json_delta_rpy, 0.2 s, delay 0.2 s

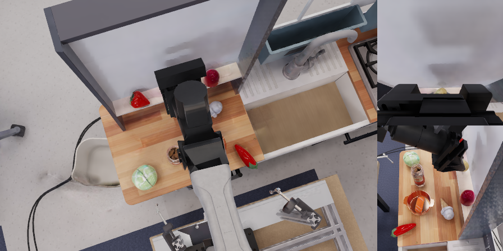R 394 -16 182, 85 0 -52, 1 -100 0, 33. Camera 154 41 966, 19 -7 -98, -29 -96 1

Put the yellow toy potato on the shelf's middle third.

{"arm": {"position": {"x": 1.2, "y": -0.8, "z": -4.1}, "rotation": {"roll": -0.2, "pitch": 0.4, "yaw": 0.0}, "grip": 0.00}}
